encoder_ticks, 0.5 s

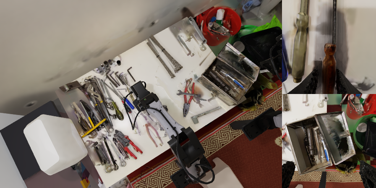R joints -13 78 98 -85 -6 -12, 274 -272 306, 44 1 -90, 0 -100 -1, 94. L joints 2 123 86 -42 -1 -1, 443 248 14, 19 3 -98, 5 -100 -2, 28. Camera 316 335 1032, 16 -10 -98, -53 -85 0
1899,2930,3162,1083,1978,1914,94,2068,3442,3030,1568,2035,2031,28

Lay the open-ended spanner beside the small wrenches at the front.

1899,2930,3162,1083,1978,1914,94,2020,3362,3172,1291,2062,1806,28
